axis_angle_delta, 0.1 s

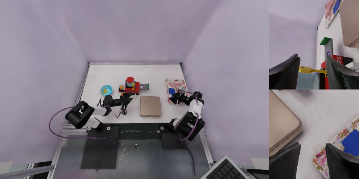R 243 -316 141, 66 65 -37, 70 -72 0, 42. L 220 34 170, 14 -99 1, -28 -5 -96, 47. Camera -164 14 945, 51 -1 -86, 0 -100 1

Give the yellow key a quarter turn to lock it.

right position: 0.0 0.0 0.0; rotation: -0.68 0.73 -0.02 0.1; gripper: 4.2
left position: 1.6 0.2 1.0; rotation: -0.37 0.77 0.51 17.3; gripper: 4.2
